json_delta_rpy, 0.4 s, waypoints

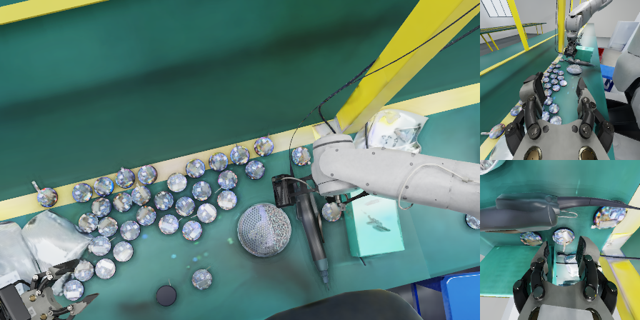R 350 -195 30, -1 -8 -100, 100 -8 0, 54. L 265 321 216, 34 -94 0, -94 -34 0, 59. Camera 235 35 1176, 18 -5 -98, -24 -97 0

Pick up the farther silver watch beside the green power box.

{"right": {"position": {"x": 1.0, "y": 0.1, "z": -10.9}, "rotation": {"roll": 0.3, "pitch": 0.1, "yaw": -0.1}, "grip": 0.43}, "left": {"position": {"x": -0.4, "y": -0.2, "z": 0.3}, "rotation": {"roll": -0.1, "pitch": -0.2, "yaw": 0.0}, "grip": 0.50}}
